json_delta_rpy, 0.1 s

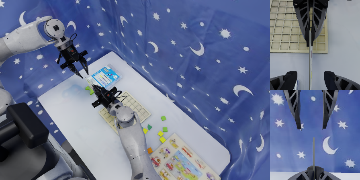R 350 197 183, 6 100 -5, 100 -6 0, 2. L 353 270 231, -4 -56 -82, -100 7 0, 30. Camera 126 -304 984, 38 36 -85, 68 -73 0

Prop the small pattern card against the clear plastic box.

{"right": {"position": {"x": 0.4, "y": -0.1, "z": -0.4}, "grip": 0.00}, "left": {"grip": 0.35}}
